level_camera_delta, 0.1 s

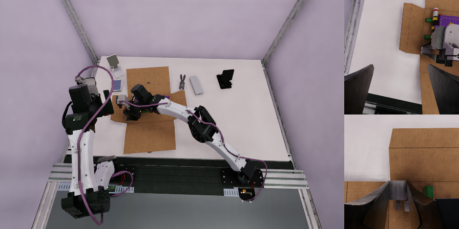R -241 886 487, -84 53 -9, -11 0 99, 25. L -317 700 431, -15 63 76, 98 -1 20, 86. Camera 930, 0 87 49, 100 0 0

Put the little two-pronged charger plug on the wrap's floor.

R501511499500500500475 L500500500500500500501
